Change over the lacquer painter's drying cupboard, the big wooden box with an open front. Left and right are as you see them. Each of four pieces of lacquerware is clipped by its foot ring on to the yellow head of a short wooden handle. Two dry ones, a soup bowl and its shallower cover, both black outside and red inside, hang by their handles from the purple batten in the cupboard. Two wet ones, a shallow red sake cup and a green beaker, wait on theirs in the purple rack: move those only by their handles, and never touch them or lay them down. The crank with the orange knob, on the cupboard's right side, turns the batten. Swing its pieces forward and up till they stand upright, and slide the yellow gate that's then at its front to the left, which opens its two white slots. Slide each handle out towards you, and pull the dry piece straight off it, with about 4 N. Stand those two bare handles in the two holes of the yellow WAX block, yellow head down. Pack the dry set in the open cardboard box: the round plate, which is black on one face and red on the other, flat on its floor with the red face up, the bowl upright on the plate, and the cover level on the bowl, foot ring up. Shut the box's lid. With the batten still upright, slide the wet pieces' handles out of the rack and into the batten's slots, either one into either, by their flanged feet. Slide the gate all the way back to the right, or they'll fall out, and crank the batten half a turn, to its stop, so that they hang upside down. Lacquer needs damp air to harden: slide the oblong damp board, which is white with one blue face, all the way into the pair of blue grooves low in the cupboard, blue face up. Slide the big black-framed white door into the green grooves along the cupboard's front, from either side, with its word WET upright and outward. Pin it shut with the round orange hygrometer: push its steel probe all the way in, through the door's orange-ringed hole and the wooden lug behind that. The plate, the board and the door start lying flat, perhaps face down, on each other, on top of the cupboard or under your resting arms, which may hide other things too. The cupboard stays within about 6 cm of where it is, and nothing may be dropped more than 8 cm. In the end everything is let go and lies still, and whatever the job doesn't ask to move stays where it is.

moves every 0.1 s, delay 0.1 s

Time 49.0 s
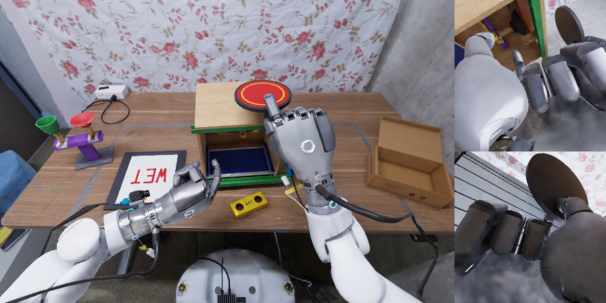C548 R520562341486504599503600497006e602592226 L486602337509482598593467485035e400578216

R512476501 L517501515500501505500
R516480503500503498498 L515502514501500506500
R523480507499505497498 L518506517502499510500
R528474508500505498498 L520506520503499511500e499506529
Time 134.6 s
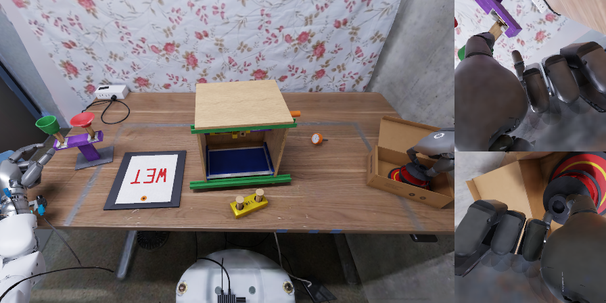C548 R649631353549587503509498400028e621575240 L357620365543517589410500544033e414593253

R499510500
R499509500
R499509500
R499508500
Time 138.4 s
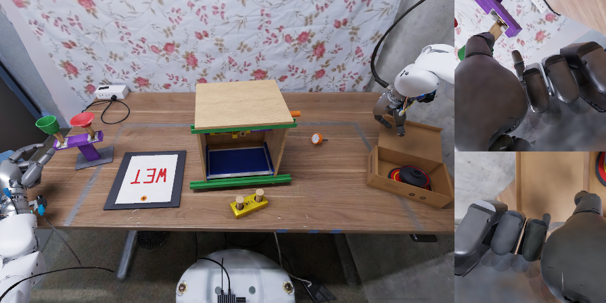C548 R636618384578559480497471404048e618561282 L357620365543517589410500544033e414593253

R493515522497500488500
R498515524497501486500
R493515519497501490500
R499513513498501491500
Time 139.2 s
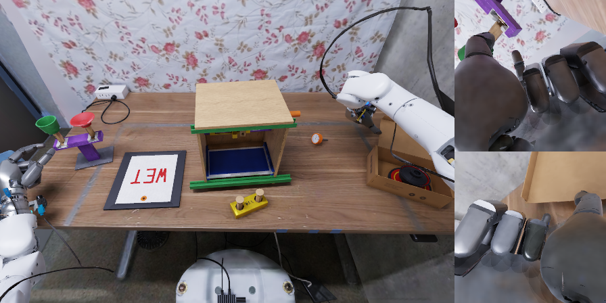C548 R633629398592531476487468406048e598564300 L357620365543517589410500544033e414593253

R502504504499500496500
R502504504499500496500
R502505505500501496500
R502505505500501496500
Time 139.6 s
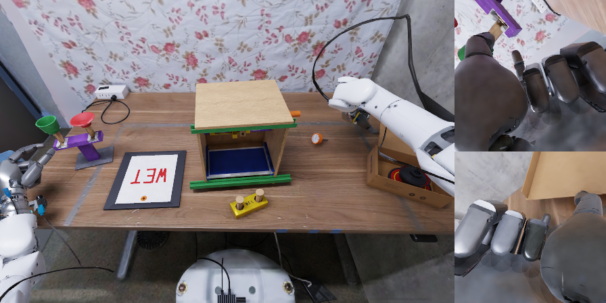C548 R633631400594525476485468407048e593564304 L357620365543517589410500544033e414593253

R502505504499501496500
R502503502
R502500501
R503498500
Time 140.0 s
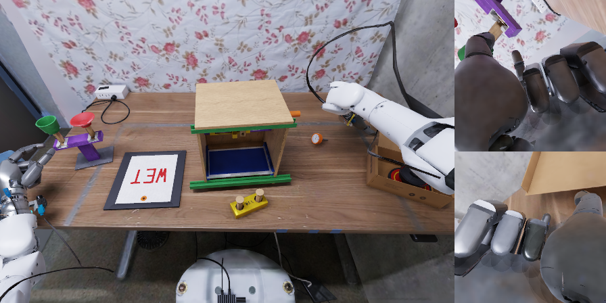C548 R634634401594521475483468407048e588563307 L357620365543517589410500544033e414593253

hold
hold
hold
hold
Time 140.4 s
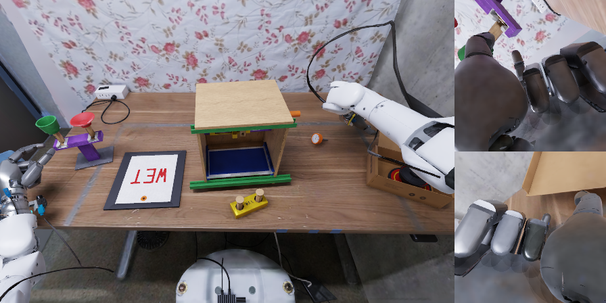C548 R634633401594521475483468407048e589563306 L357620365543517589410500544033e414593254

R514499493 L506499512
R526499486 L511498523
R529498484 L514497526
R521499488 L512498522
R510495494 L508501515500501500487
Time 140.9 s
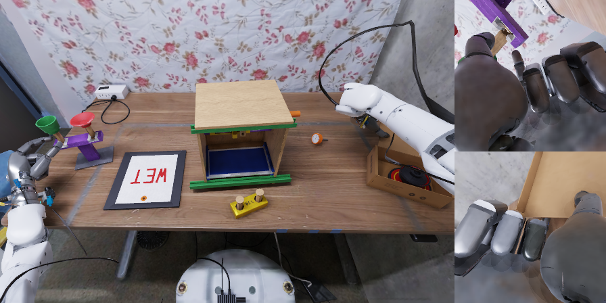C548 R643632397594521474482468407048e596564302 L360619373543517589410499544033e415593258

R504492497 L507501511500501500487
R499483497502500503500 L504500506500500500477e501500502
R499475495505500506500 L502499503500500500481
R499470492507500507500 L501500500500500500488
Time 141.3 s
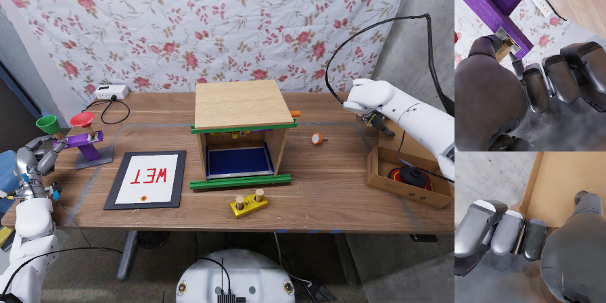C548 R644628395594525475483469406048e602564298 L362619376544517588410500544014e415592261

R496470489507500507500 L501500499500500500488
R492471484507500507500 L501501498500500500488
R490471480507501508500 L501501496
R493481487505500505500 L501501496
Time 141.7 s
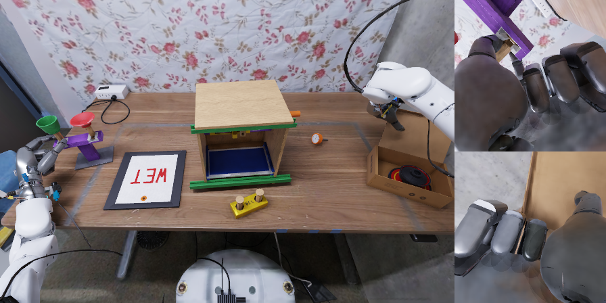C548 R642616389590537476485476404048e613563288 L362619376544517588410499544014e415592260

R493485485506500505500 L502501493
R489487475506501508500 L503501489
R492487477505501506500 L503501489
R490491476506500505500e520487470 L504501489
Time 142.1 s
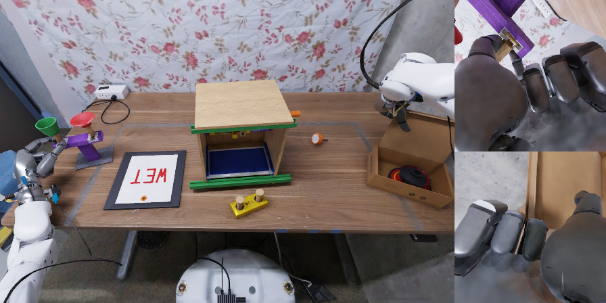C548 R639611382586546478486481403048e619562279 L363619374544517588410499544014e416593257

R486495470507500507500e523483463 L504501487
R487496472506500506500 L504501487
R486503472506500507500 L502501492
R486507469507500508500 L501501497
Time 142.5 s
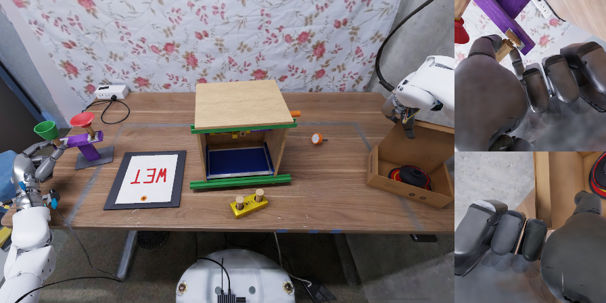C548 R634608371580557483486490402048e628556265 L364619370544518588410499545014e417595250

R488509470505500506500
R488514471505501506500e502506465
R488519472506501508500e497520460
R490519475505501507500
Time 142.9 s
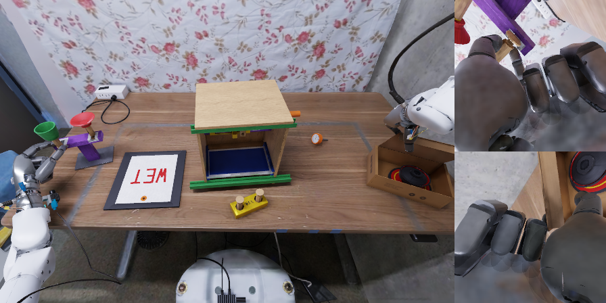C548 R629612360574566488486497401048e631554251 L365619369544518588410500545014e417596249

R493521478505501507500
R491526479506501508500
R495522482503501506500
R496522486503501505500
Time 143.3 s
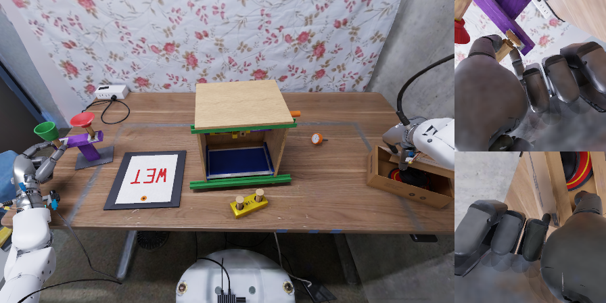C548 R626620352567574493485503401048e629561237 L365619369544517588410500544014e418596249

R497522491505501505500
R496523489503501505500
R498520492502500504500
R500517495503500504500
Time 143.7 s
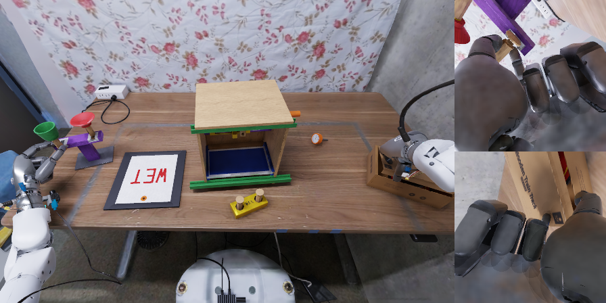C548 R624628348561579497484508402048e626565230 L365619369544517588410500544014e418596249

R501516495502501503500
R501513496501501503500
R500511498
R501507498501501501500
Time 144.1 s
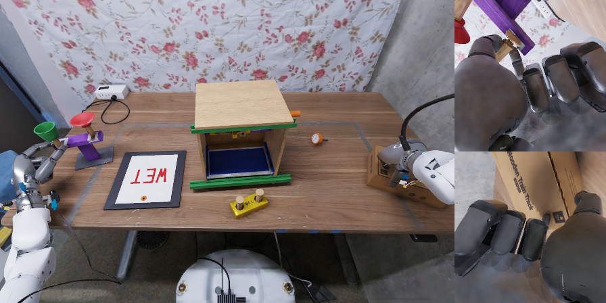C548 R624633347558581499484511402048e625567226 L365619369544517588410500544014e418596249

R500501498
R500498497
R500495498
R501493500
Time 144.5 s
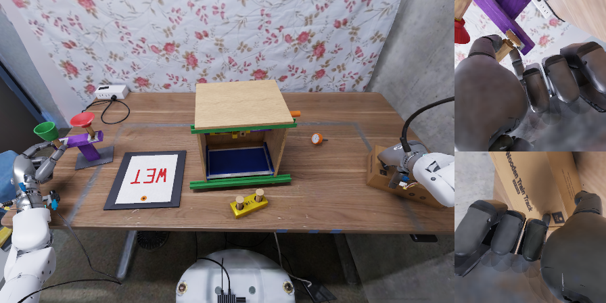C548 R624633347557582499483511402048e624568225 L365619369544517588410500544014e418596249

R501496500
hold
hold
hold
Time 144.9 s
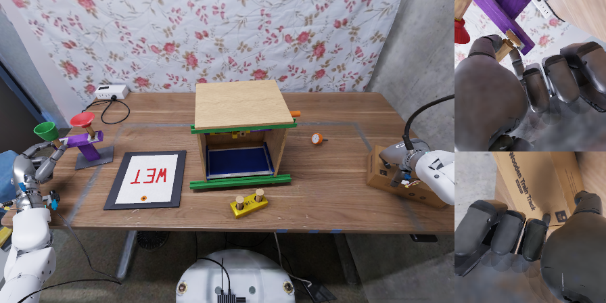C548 R624632347557582499483511402048e625567225 L365619369544517588410500544014e418596248

R500486499 L502498492
R500472500 L505497485
R498462502504494498500 L508496474
R496463500508489496500 L511494467
R498479497505493497500 L507496477
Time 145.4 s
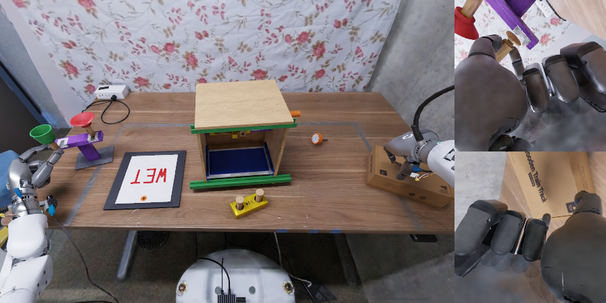C548 R623621347558581505489515402048e626564223 L367617362543517588410500544014e419597240

R494481494505493497500 L508498485498507499490
R487473495508489497500 L510496489497512497490
R489479495506491498500 L507497491497509499490
R488480493506492497500 L512496491497511499490
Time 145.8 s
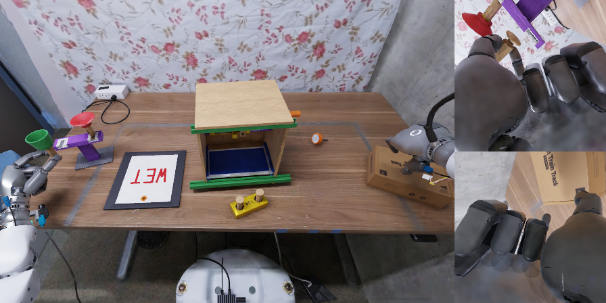C548 R619612346560578520502524403048e624561213 L370616356552517584415503552014e418596230

R481477492508489496500 L519493488497515497490
R482482492506491498500 L516494490497512499490
R481484492506491498500 L520494490496511499490
R476481492508489497500 L525491488496513498490
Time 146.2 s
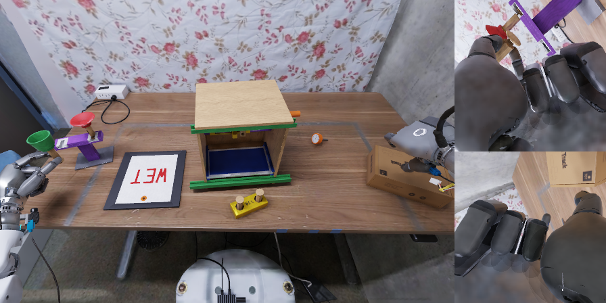C548 R612604343559572536516533407048e622559205 L376613351566518573425508565014e415593225

R476485491506491498500 L524491489497513498490
R476487490505491498481 L524491490497512498490
R472485491507490498481 L528490490497513498490
R472487490506490498494 L529489490497513499490
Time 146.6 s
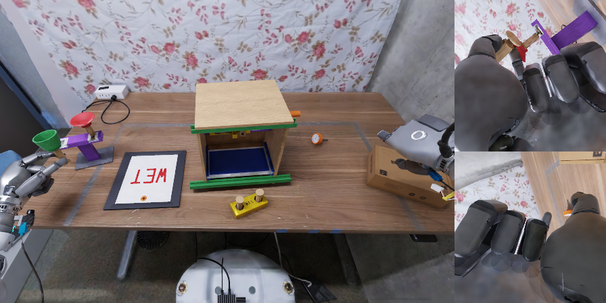C548 R602597340555566551531541414035e619556197 L386609347578518560438513577014e411589219

R470488490506490498500 L528489490497513499490
R469488490506490498500 L530488490497513498490
R468489491506490499500 L530488491497513498490
R468489491506490499500 L530488492497513498490
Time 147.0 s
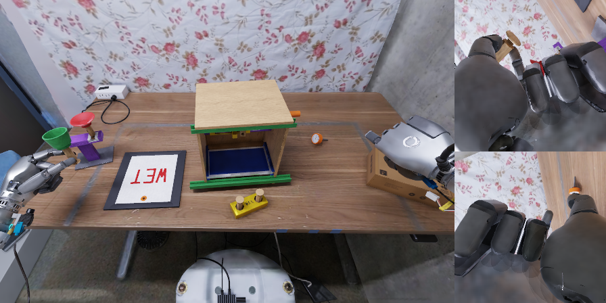C548 R590591336549559565544547424031e615554191 L397604343588517545452518586014e408585215

R467490491506490499500 L530487493497513498490
R466490491506490498500 L531487492496513498490
R480495494504494499500 L520493495498508499490
R479495494504494500500 L519492495498509500490
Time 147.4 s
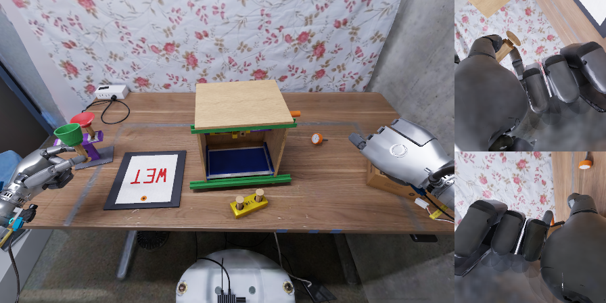C548 R577587333540551576556552435031e613552188 L408599341594516529468522592014e405581213

R473492494505492499500 L525489495497511499490e488489501
R465490492506490499500 L531485494497513498490
R479494495504494500500 L520492495498509499490
R478495495503494500500 L519493496498509499490
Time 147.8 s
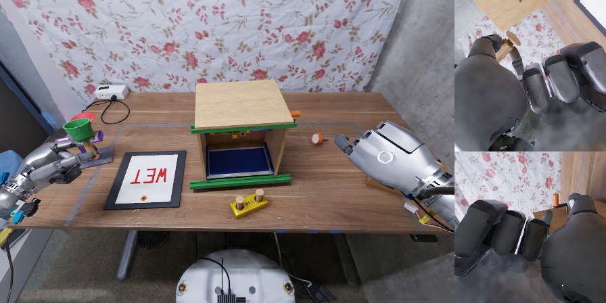C548 R567584331532545583563555446031e613552187 L417594339598514516481525595014e401578213

R471492495505492499500 L524489496497511498490
R464490494506490499500 L530486495497513498490
R478494496504494500500 L519491496498508499490
R478494497504493500500 L518492496498508499490
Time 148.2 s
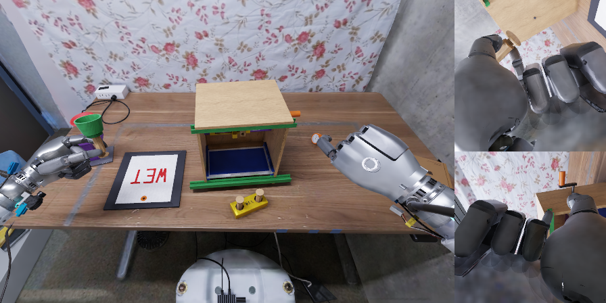C548 R556581329524539589570557456031e613553188 L425590337599512502494529596014e398575215

R471492496506491499500 L523488496497511499490
R465490495507490499500 L528485495497514499490
R479494497504494500500 L518490497499509499490
R478493497504493499500 L517491497499508499490
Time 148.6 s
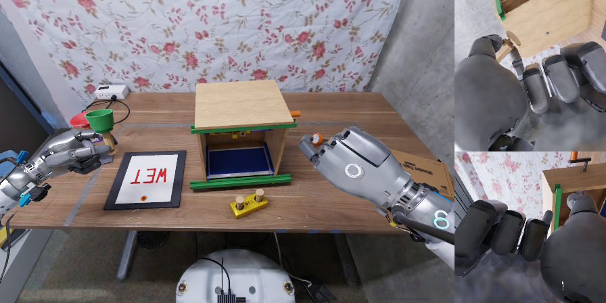C548 R545578327514532594575559469031e615554191 L433585336599510488508532594014e395573218

R471491497506491498500 L522488496497511498490
R464489496507490499500 L527484496497514498490
R478493498504494500500 L517490498499509499490
R478493498504493500500 L516491497498508499490
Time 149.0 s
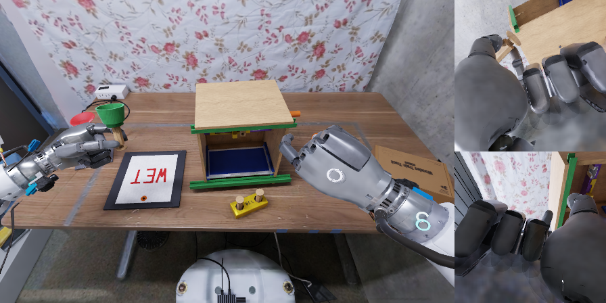C548 R534575325504525597579559482031e618557197 L441581334596507475522534591014e393571223

R471491498506491499500 L520488495497511498490
R466489497507490498500 L525485495498514499490
R465488498507489498500 L525485495498514499490
R465488498508489499500 L525484494497513498490
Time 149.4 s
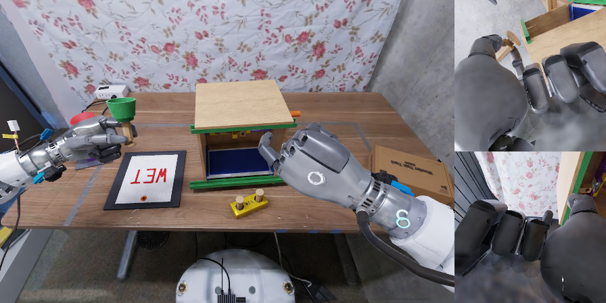C548 R523572324492517598581558497031e621561205 L448576333592503460536536586014e391570229

R467489498508490499500 L524485494497513498490
R466489498507490498500e509510540 L524486493497514498490
R465487499507489498500e508510544 L524485493497514498490
R467487499507489498500 L523486493497513499490
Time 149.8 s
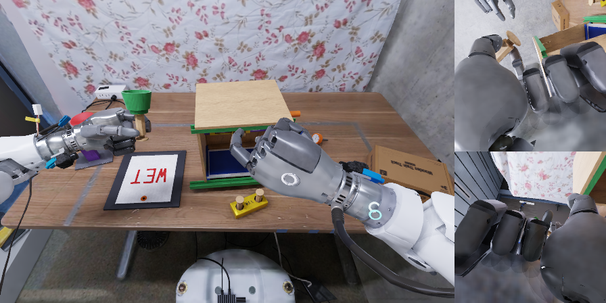C548 R509567323477507597582555515031e624566220 L457570331583498445552538576014e389568237

R467487499508490498500 L522486491497513499490
R466486499508489498500 L523486490497513498490
R467486499507489498500 L522486490498513498490
R469485500507490498500 L518489492498511499490
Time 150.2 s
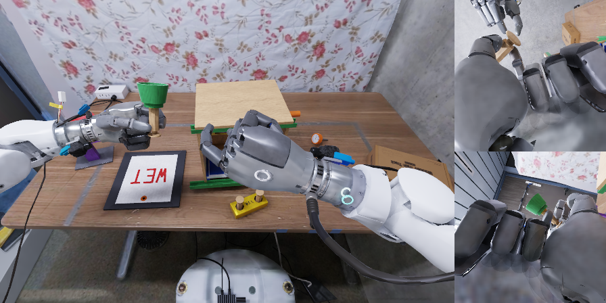C548 R496563322463499593580550532031e624571236 L466564327572493431565540564014e389568245

R472486499507491498500 L513492494498508499490e498494515
R476488500506493499500 L510494494499506499490e498493511
R481490500505494499500 L508497495499505500490
R487493500503496499500 L506497496499504500490
